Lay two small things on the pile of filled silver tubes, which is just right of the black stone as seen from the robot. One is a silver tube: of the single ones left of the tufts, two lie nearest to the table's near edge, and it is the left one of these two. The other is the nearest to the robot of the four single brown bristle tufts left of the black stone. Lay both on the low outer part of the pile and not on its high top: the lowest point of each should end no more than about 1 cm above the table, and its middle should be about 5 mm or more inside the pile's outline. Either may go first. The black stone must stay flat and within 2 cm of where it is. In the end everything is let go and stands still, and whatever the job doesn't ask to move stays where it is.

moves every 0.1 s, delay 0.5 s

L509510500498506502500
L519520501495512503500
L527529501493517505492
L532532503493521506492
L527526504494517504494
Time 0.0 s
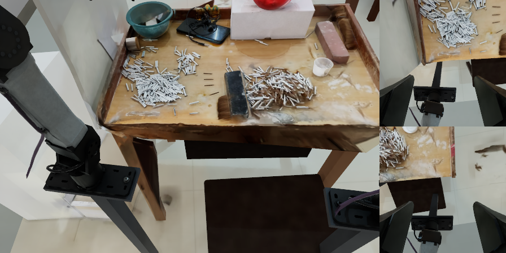C552 R608564364508588547599499486087 L455565388504589545599503486087

L527526504495518504487
L528527504495519504487
L526525502495518504492
L529528502494518504486
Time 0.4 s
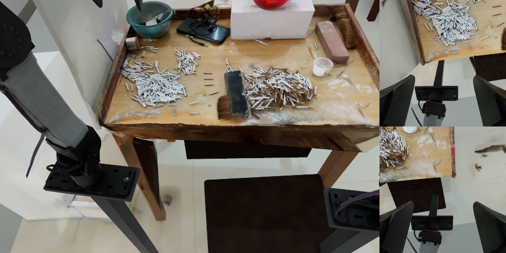C552 R608564364508588547599499486087 L460571388505592540597505477082

L530529502494519504487
L528528501495518503492
L529531500494518504486
L530532501494519504486
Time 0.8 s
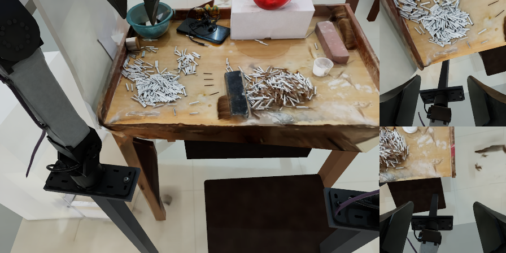C552 R608564364508588547599499486087 L468580388506594533592508461067

L530530500494519503491
L531533499494519503484
L531533499495519503485
L532534499495519503491
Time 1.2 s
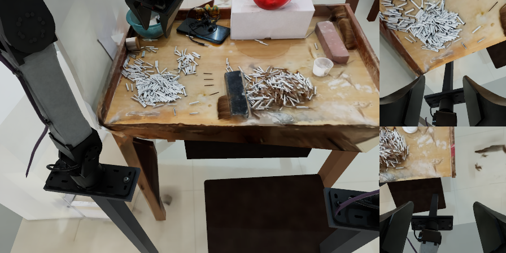C552 R608564364508588547599499486087 L475587389507596528585509447054

L532536498495519503488
L531537498495519503488
L531537498495519503492
L529540498494519503500
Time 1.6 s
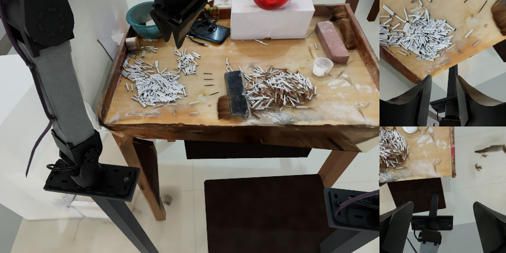C552 R608564364508588547599499486087 L485597390508597521573509432031

L528541498494518503500
L527538499495517502500
L523534499495515502500
L519528500496513501500
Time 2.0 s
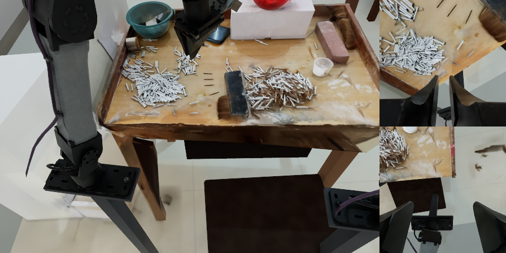C552 R608564364508588547599499486087 L495608390508598516560508421015

L515523500496510501500
L513518500497508501500
L512514500497507500500
L509512499497506501500
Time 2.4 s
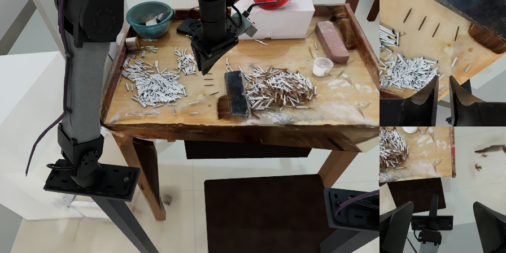C552 R608564364508588547599499486087 L502621390505599509547506412015

L507510498497505501500
L506510498496504501500
L506510497496503502500
L506510497496503502500
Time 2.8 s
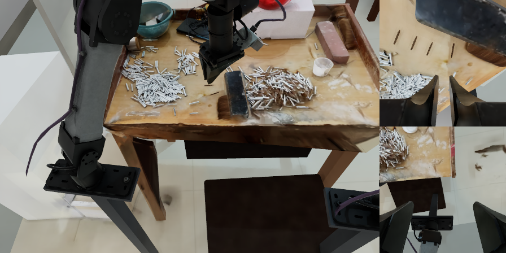C552 R608564364508588547599499486087 L505629391504600507541504409015

L504510496496503502500
L503507495496503502500
L503504495497503501500
L504502496497503501500
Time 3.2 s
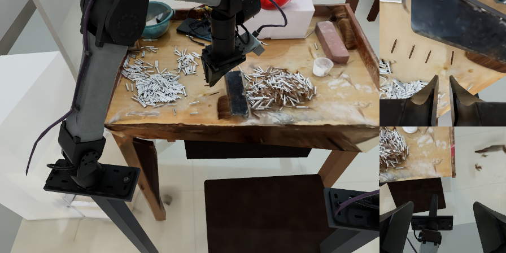C552 R608564364508588547599499486087 L506633391503600505539504408015

L504501496497503501500
L503501496497503501500
L502502495497503501500
L500502493497503501500
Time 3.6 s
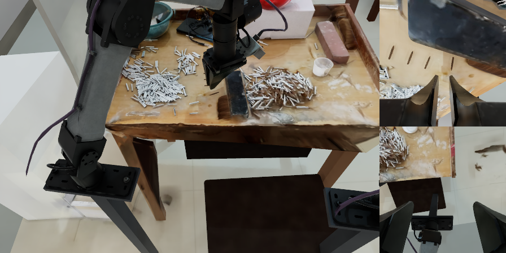C552 R608564364508588547599499486087 L506635391502600504539503408015

L498501494497502502500
L497500496
L497500497
L497500498
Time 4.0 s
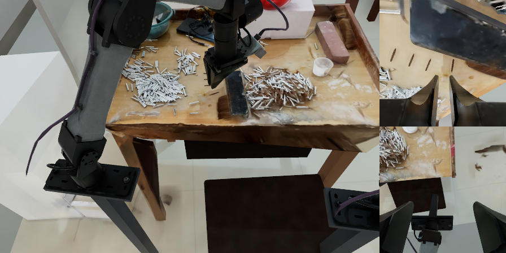C552 R608564364508588547599499486087 L507635392503600504538503408015

L498500499
hold
hold
hold
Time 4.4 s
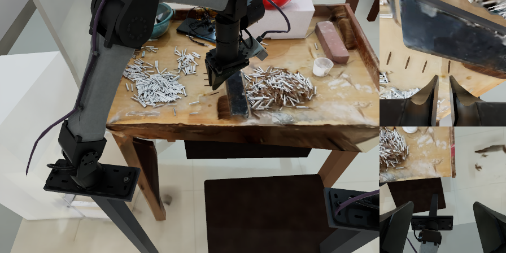C552 R608564364508588547599499486087 L508635391502600502536501407015

hold
L502502498
L504504496500501500500
L505507495499501501500
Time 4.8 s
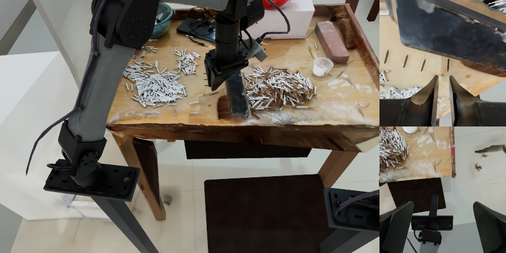C552 R608564364508588547599499486087 L507636390501600501536501407015

L505510495
L504509497
L502507499500499501500
L502506500
L502507500500499501500
L503508501
L503505501
L503503501
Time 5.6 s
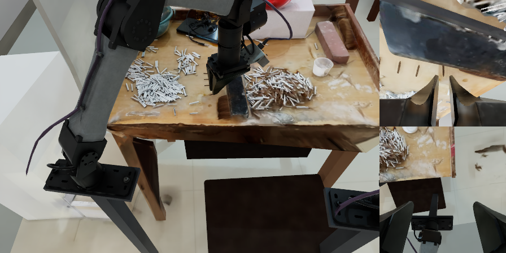C552 R608564364508588547599499486087 L508638388499600500534500406015

L503500501
L503500501
L503500501
L503500502
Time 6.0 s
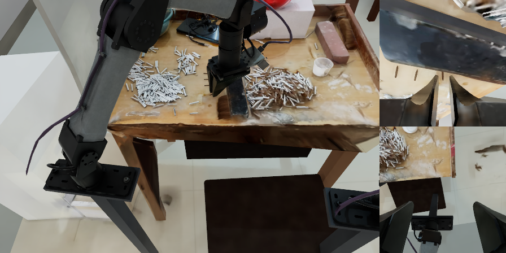C552 R608564364508588547599499486087 L508640388498600498534499406015

L502500502
L502500502
L502500502
L502501502
L502500502
L501500502
L501500502
L501500502
L501500502
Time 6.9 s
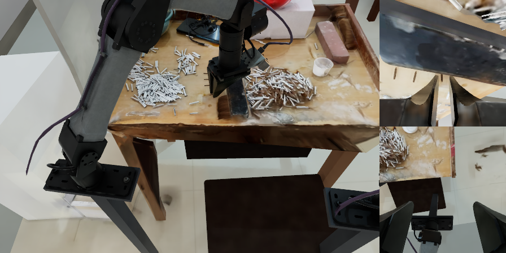C552 R608564364508588547599499486087 L508640388498600498534499406015

L501500502
hold
L501500501500500499484
L501500500500500500485
L500500500499500500494
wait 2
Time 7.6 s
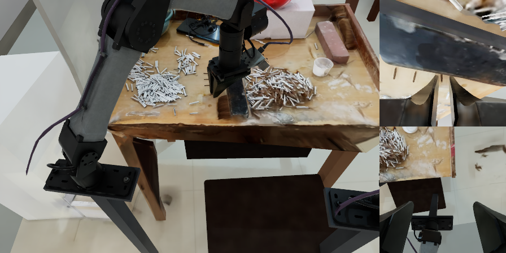C552 R608564364508588547599499486087 L508640388498600498535499406015

hold
L499491501501500499499
L499483501502499497499
L503472503505494493499
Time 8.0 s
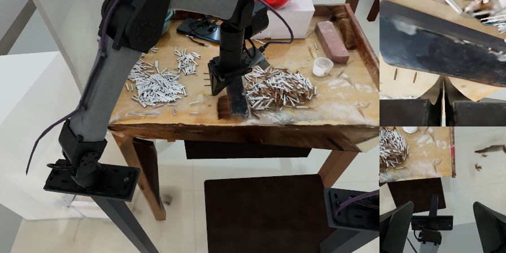C552 R608564364508588547599499486087 L509640388499600499535499406001

L507461505508488489499
L515455508510483485499
L520455511511481483499
L526467514509479483499
L531477517507478484499
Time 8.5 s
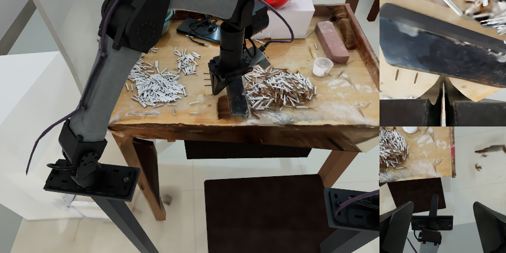C552 R608564364508588547599499486087 L510640389499600500535500406001

L537482521506477483499
L543483525506477482499
L544493525504477482499
L541502523502477484499
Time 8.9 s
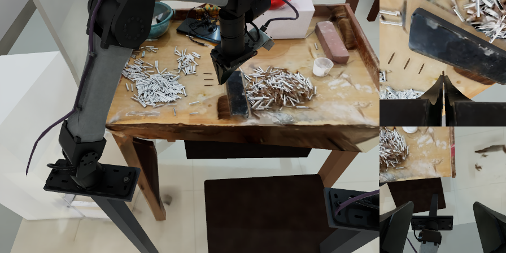C552 R608564364508588547599499486087 L515631391511599509548503412001

L529504516500483488499
L526505515500485490499
L525504515500487491499
L525506515501488491499
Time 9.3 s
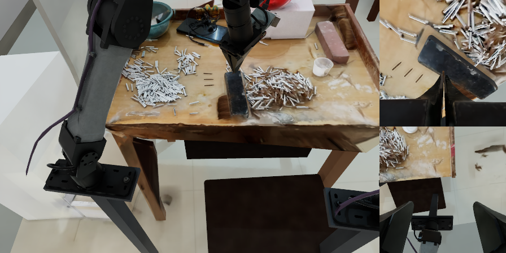C552 R608564364508588547599499486087 L525626397523595519566499424001

L519505511500491493499
L514506508500495495499
L514505507501497496499
L513506507501499497499
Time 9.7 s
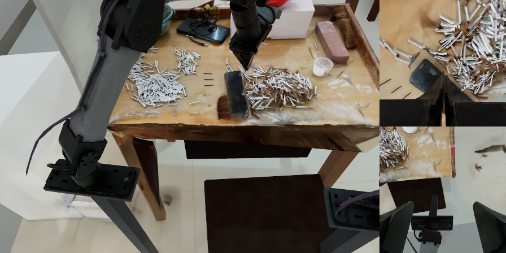C552 R608564364508588547599499486087 L533628402529593523577492437001

L511506506
L510505505
L509505503
L509505503
